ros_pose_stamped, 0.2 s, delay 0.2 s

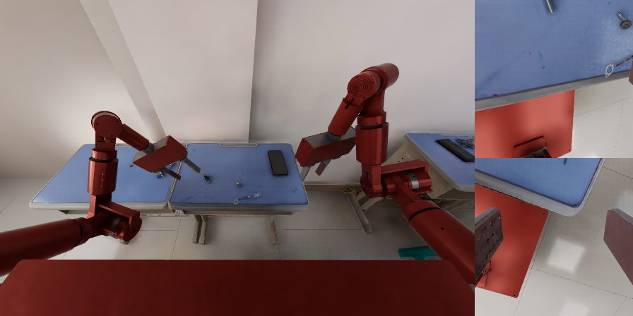R 439 -251 191, 1 1 -100, 34 -94 -1, 61. L 490 195 127, 8 -50 -86, 0 -87 50, 94. Base. Head 0 48. Camera 111 -2 637, 67 0 -74, 0 -100 0
right_pose: {position: {x: 0.4393, y: -0.2514, z: 0.1913}, orientation: {x: -0.985, y: -0.173, z: -0.004, w: 0.004}}
right_gripper: {position: 0.0608}
left_pose: {position: {x: 0.4904, y: 0.1947, z: 0.1265}, orientation: {x: 0.966, y: 0.011, z: 0.037, w: 0.257}}
left_gripper: {position: 0.0939}
base: {forward: 0.0000, left: 0.0000, turn_left: 0.000}
head: {pan: 0.000, tilt: 0.835}

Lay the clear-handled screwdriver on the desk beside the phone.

right_pose: {position: {x: 0.4393, y: -0.2514, z: 0.1913}, orientation: {x: -0.985, y: -0.173, z: -0.005, w: 0.005}}
right_gripper: {position: 0.0588}
left_pose: {position: {x: 0.4902, y: 0.1945, z: 0.1264}, orientation: {x: 0.966, y: 0.010, z: 0.036, w: 0.258}}
base: {forward: 0.0192, left: -0.0045, turn_left: 0.000}
